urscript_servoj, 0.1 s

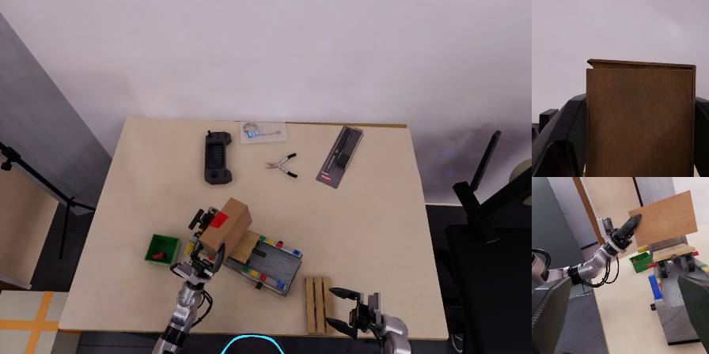R joints 9 -64 -13 -2 81 11 81, 205 -178 196, 27 94 19, 92 -19 -35, 78. L joints -19 36 -14 -6 -49 -25 -8, 347 138 215, 81 -36 46, -48 -87 16, 56. Camera 67 -24 1099, 48 3 -88, 5 -100 -1
servoj([0.1563, -1.1172, -0.2290, -0.0347, 1.4079, 0.1903, 1.4129]) # right
rq_move(11) # right
servoj([-0.3262, 0.6288, -0.2423, -0.1001, -0.8489, -0.4385, -0.1433]) # left
rq_move(79) # left

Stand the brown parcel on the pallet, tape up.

rq_move(14) # right
servoj([-0.3178, 0.7396, -0.2525, -0.2534, -1.0020, -0.2999, -0.1980]) # left
rq_move(101) # left
